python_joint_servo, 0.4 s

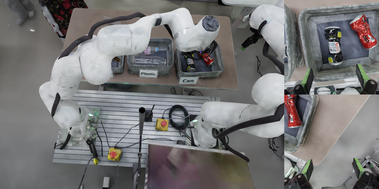R joints -1 -19 -19 -132 -6 114 -50, 417 -583 191, 0 0 -100, 58 -82 0, 87. L joints -49 35 -23 -72 24 115 -80, 354 -277 161, 21 -10 -97, 9 -99 13, 87. Camera -202 4 1004, 33 1 -94, 6 -100 1
right.servo_j([-0.022, -0.327, -0.338, -2.310, -0.112, 1.988, -0.867])
right.gripper.move(0.087)
left.servo_j([-0.858, 0.617, -0.404, -1.264, 0.424, 2.000, -1.394])
left.gripper.move(0.087)

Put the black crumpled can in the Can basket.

finish()
